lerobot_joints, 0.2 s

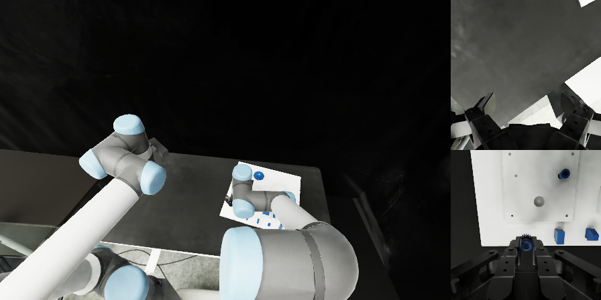R joints -179 -93 137 -133 -90 17, 358 -109 69, -1 0 -100, -27 -96 0, 13. L joints -204 -117 115 -90 -89 18, 336 247 307, 3 0 -100, -68 -74 -2, 85. Camera -127 -43 964, 70 1 -71, 3 -100 3
{"right_j1.pos": -178.9, "right_j2.pos": -92.7, "right_j3.pos": 136.6, "right_j4.pos": -133.4, "right_j5.pos": -90.0, "right_j6.pos": 16.5, "right_grip.pos": 16, "left_j1.pos": -204.5, "left_j2.pos": -116.6, "left_j3.pos": 115.5, "left_j4.pos": -89.9, "left_j5.pos": -89.2, "left_j6.pos": 17.9, "left_grip.pos": 100}

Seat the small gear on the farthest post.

{"right_j1.pos": -178.9, "right_j2.pos": -93.8, "right_j3.pos": 135.9, "right_j4.pos": -131.9, "right_j5.pos": -90.0, "right_j6.pos": 16.5, "right_grip.pos": 0, "left_j1.pos": -204.5, "left_j2.pos": -116.6, "left_j3.pos": 115.5, "left_j4.pos": -89.9, "left_j5.pos": -89.2, "left_j6.pos": 17.9, "left_grip.pos": 100}
